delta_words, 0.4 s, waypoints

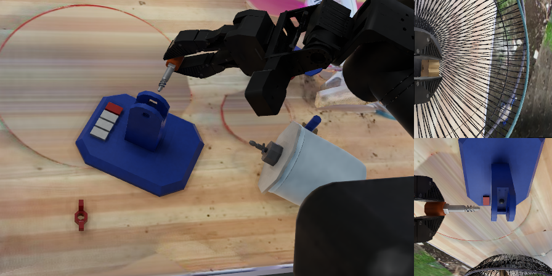R 107 737 594, -67 70 25, -66 -71 24, 21. L -376 749 613, -18 77 61, 96 0 29, 26. Camera 850, 18 84 51, 98 -21 0

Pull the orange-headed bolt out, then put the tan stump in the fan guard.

R right 0 tipaway 0 close 11 L left 2 down 13 away 3 tipaway 0 open 21
